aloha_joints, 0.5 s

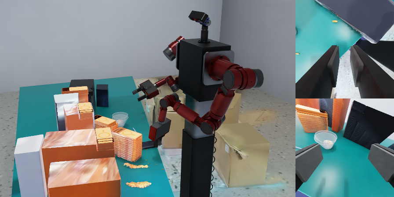R joints 52 -92 77 115 -51 -14 -153, 289 -423 175, 93 3 -37, 14 -95 28, 78. L joints -94 -113 147 -91 9 102 1, 332 99 53, 9 -15 -98, -84 -54 1, 17. Camera 937 1620 935, -32 -88 -34, -94 34 0
[-1.634, -1.966, 2.573, -1.587, 0.157, 1.778, 0.020, 0.22, 0.906, -1.599, 1.346, 2.011, -0.888, -0.242, -2.672, 1.00]

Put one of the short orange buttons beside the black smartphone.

[-1.819, -1.832, 2.355, -1.570, -0.005, 1.908, 0.204, 0.21, 0.906, -1.599, 1.346, 2.011, -0.888, -0.242, -2.672, 1.00]
